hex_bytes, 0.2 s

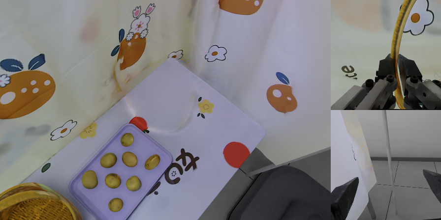R 517 551 504, -85 28 45, 48 1 88, 88. L -367 392 -79, -83 2 55, -6 99 -12, 10. Camera 753, -1 91 41, 100 1 0

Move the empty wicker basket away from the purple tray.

8008008008008008000006EC89786E7F77AF7FFFFF
